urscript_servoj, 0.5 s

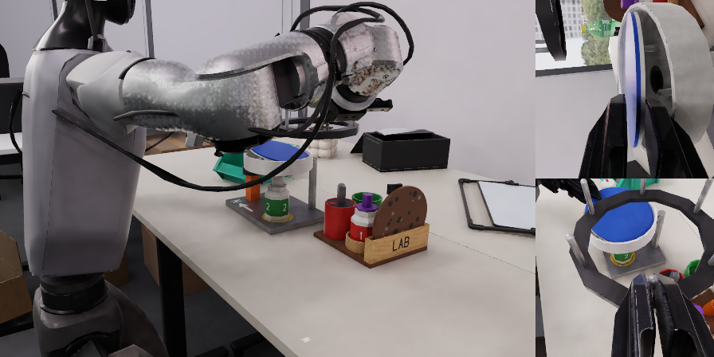R joints -44 -88 18 -2 65 28 67, 287 -150 226, 28 82 -50, 95 -33 0, 5. L joints -22 69 -27 -34 25 -5 -16, 280 49 152, 62 -74 -27, -18 20 -96, 11. Camera -116 -660 327, 49 82 -29, 86 -51 0
servoj([-0.7666, -1.5442, 0.3212, -0.0375, 1.1316, 0.4964, 1.1745]) # right
rq_move(239) # right
servoj([-0.3819, 1.2011, -0.4705, -0.5863, 0.4433, -0.0894, -0.2782]) # left
rq_move(222) # left

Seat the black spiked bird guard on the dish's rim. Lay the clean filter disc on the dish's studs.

servoj([-0.7976, -1.4752, 0.3464, -0.1390, 1.1467, 0.5596, 1.0427]) # right
rq_move(255) # right
servoj([-0.2557, 1.2998, -0.3983, -0.6127, 0.4237, -0.1361, -0.1886]) # left
rq_move(226) # left
